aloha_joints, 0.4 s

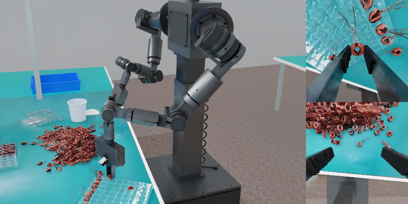R joints 111 -105 -100 -87 -28 93 24, 455 -118 160, 39 -1 -92, 0 -100 0, 96. L joints 54 86 -87 -64 3 102 -41, 586 425 71, 1 0 -100, 40 -92 0, 25. Torso joints 136. Base. Camera 828 1716 901, -31 -89 -34, -95 33 0
[0.941, 1.507, -1.519, -1.115, 0.046, 1.778, -0.707, 0.26, 1.942, -1.837, -1.751, -1.520, -0.488, 1.631, 0.414, 1.00, 0.136, 0.000, 0.000, 0.000]

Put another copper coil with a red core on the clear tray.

[0.958, 1.494, -1.526, -1.036, 0.041, 1.681, -0.701, 0.00, 1.942, -1.837, -1.751, -1.520, -0.488, 1.631, 0.414, 1.00, 0.136, 0.000, 0.000, 0.000]
